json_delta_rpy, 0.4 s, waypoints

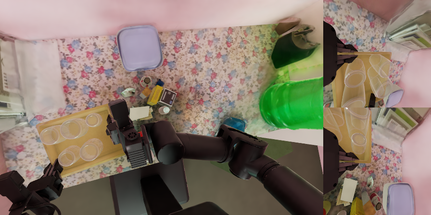R 326 168 115, 46 24 -86, 20 -97 -17, 5. L 203 380 107, 52 -13 -85, 15 -96 24, 6. Camera 327 145 782, 1 -24 -97, -18 -96 24

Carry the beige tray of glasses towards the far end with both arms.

{"right": {"position": {"x": 43.9, "y": -112.2, "z": 62.5}, "rotation": {"roll": 0.3, "pitch": -0.5, "yaw": -4.5}, "grip": 0.00}, "left": {"position": {"x": 63.2, "y": -102.0, "z": 63.0}, "rotation": {"roll": 0.5, "pitch": -0.3, "yaw": -4.2}, "grip": 0.00}}
